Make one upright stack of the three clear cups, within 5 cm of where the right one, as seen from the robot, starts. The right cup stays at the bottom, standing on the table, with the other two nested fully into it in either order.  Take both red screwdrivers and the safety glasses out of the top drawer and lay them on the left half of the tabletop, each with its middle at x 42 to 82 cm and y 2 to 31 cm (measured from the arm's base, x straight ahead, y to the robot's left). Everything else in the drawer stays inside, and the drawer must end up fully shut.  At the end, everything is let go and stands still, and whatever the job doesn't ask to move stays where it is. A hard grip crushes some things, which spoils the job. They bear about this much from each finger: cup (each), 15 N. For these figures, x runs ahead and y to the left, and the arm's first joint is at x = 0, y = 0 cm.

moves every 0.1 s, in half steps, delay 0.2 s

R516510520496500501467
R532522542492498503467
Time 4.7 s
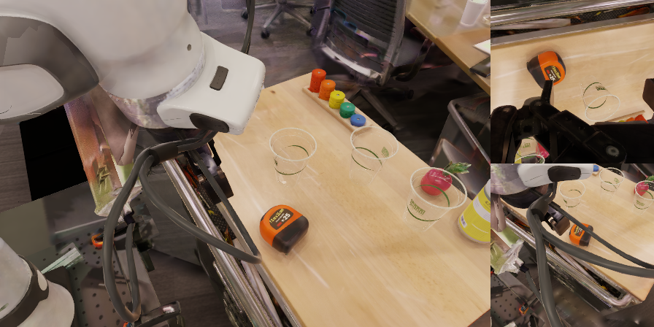C548 R489591328512594531458477588087e367514275

R550530563487498505471
R562536578485498505481
R571536585484498508491
R575536586486498507500
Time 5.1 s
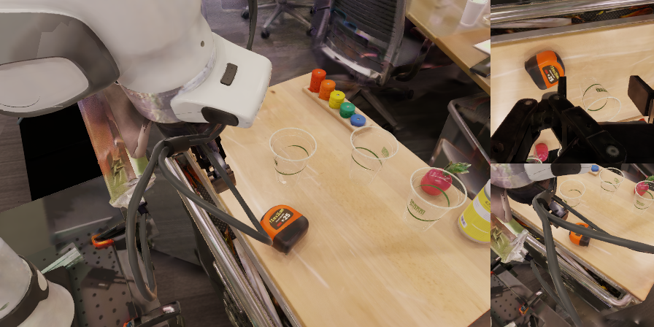C548 R492595333511596526457481588054e374510277

R579536584486500507500
R579534584486500507500
R577534585486500507500
R578534587485500505500
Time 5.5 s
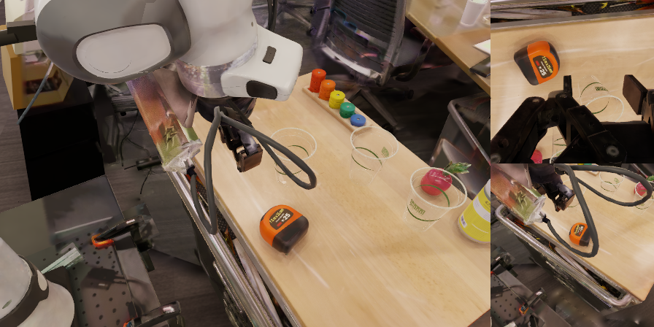C548 R501601344507598519456486589054e390502285

R579536589485500505500
R579536589485500505500
R580536586485500505500
R578536582484498504500
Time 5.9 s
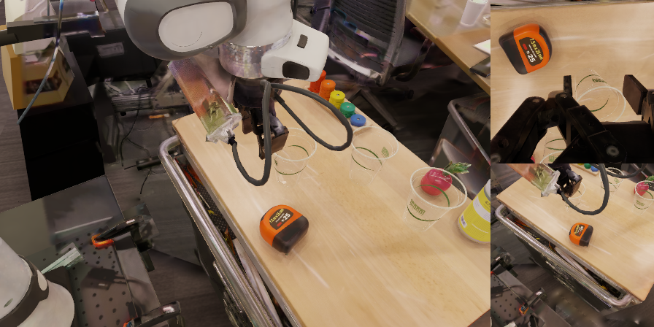C548 R509606355504599512455491589054e406499296

R562526561488500502500
R555526552488500502500
R549522546488500502500
R545518543488500502500
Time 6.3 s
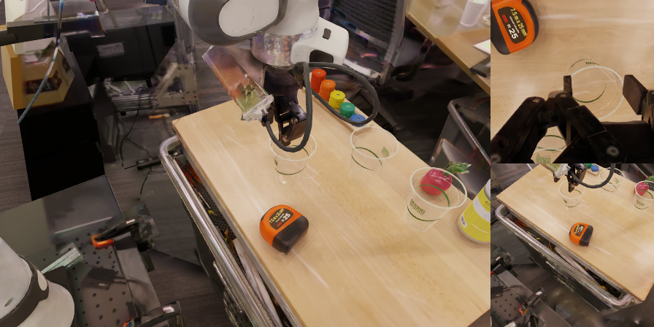C548 R517612365502600507455495589054e419499305

R538516541489500504500
R534514535491500503500
R526514525492500503500
R519514517494500500500
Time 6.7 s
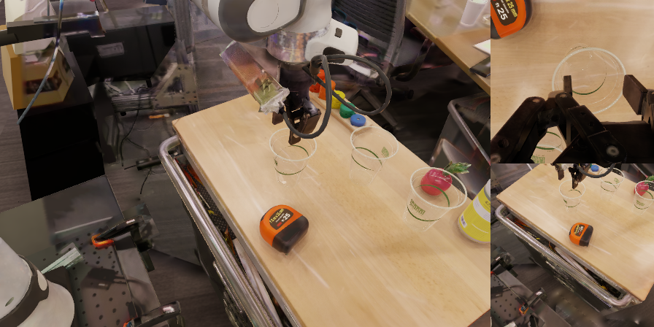C548 R522615370501600503454498589054e426501311

R515514512
R512512510
R512512510
R512512510
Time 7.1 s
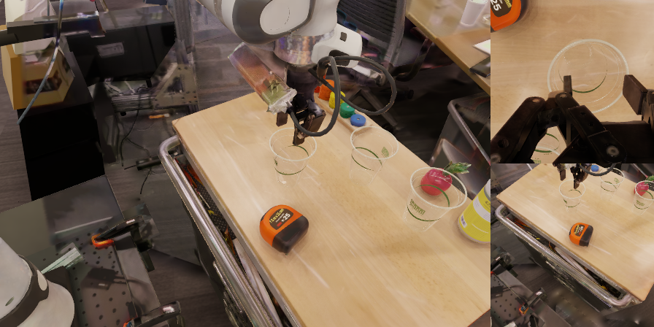C548 R523618371499600501454499589054e430502314

R512508510
R513504512
R513500512
R512496510
